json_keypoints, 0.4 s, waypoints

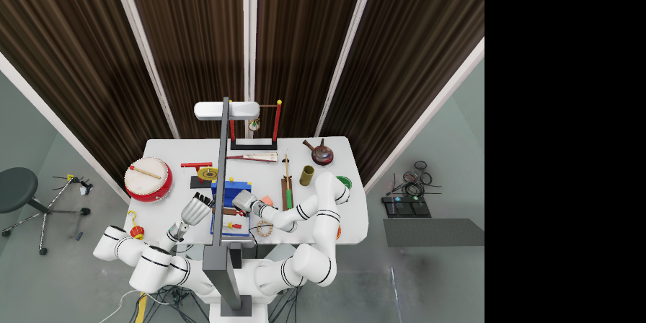R 304 -8 129, -27 21 -94, 69 72 -4, 21, tips -9 96 114, -26 115 144, -23 74 84, -38 78 71, -54 82 61. L 301 109 294, 76 -49 -42, 6 -60 80, 38, tips -5 91 121, 11 122 149, 15 79 82, 32 81 74, 49 84 68. Camera -158 -37 1309, 53 2 -85, 1 -100 -2
{"right": {"points": [337.1, -33.0, 241.5, 290.3, -23.0, 129.6, 318.5, 6.3, 127.9], "thumb": [-9.1, 95.8, 114.2], "index": [-26.2, 114.6, 143.9], "middle": [-23.4, 73.6, 84.4], "ring": [-37.6, 78.0, 70.7], "little": [-54.1, 82.3, 60.9]}, "left": {"points": [209.8, 168.4, 343.9, 303.1, 92.1, 316.9, 299.7, 126.8, 270.2], "thumb": [-4.8, 90.7, 121.5], "index": [11.3, 122.3, 149.3], "middle": [15.1, 79.5, 82.4], "ring": [32.1, 80.9, 74.5], "little": [49.1, 84.3, 67.6]}}

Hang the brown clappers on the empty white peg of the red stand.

{"right": {"points": [374.5, -44.9, 294.1, 333.7, -11.5, 185.9, 350.4, -0.4, 184.9], "index": [-26.2, 114.5, 143.9]}, "left": {"points": [224.8, 149.3, 336.2, 317.8, 73.3, 308.3, 314.7, 106.6, 263.5], "thumb": [-4.8, 90.5, 121.7], "index": [11.3, 122.6, 149.4]}}
